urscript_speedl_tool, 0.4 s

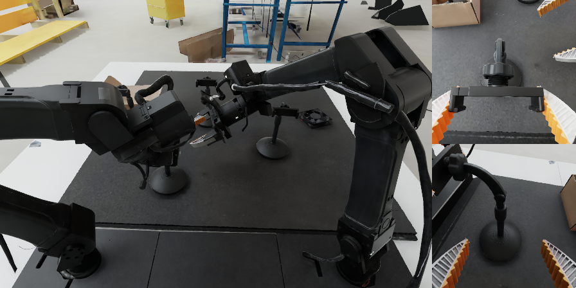R -59 384 495, -86 49 -13, -18 -4 98, 73. L -137 357 400, -3 70 71, 100 7 -3, 73. Camera 561, 0 65 76, 100 0 0

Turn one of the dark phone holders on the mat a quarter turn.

speedl(in_tool([0.001, 0.001, 0.000, -0.01, 0.00, 0.00]), a=5) # right
rq_move(51) # right
speedl(in_tool([0.001, 0.000, -0.001, 0.01, 0.00, 0.00]), a=5) # left
rq_move(92) # left
